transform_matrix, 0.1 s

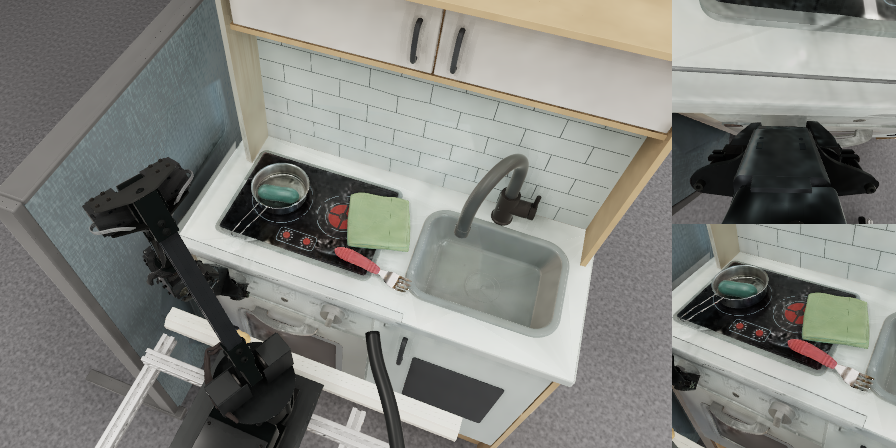R 172 154 1, 52 -9 -85, 2 -99 12, 40. Camera -183 -186 859, 52 21 -82, 38 -92 0
matrix: 0.851 0.024 0.524 0.172 0.081 -0.993 -0.086 0.154 0.519 0.116 -0.847 0.001; gripper: 0.040

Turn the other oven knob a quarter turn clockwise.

matrix: 0.866 0.015 0.501 0.172 -0.052 -0.992 0.119 0.150 0.498 -0.129 -0.858 0.002; gripper: 0.029
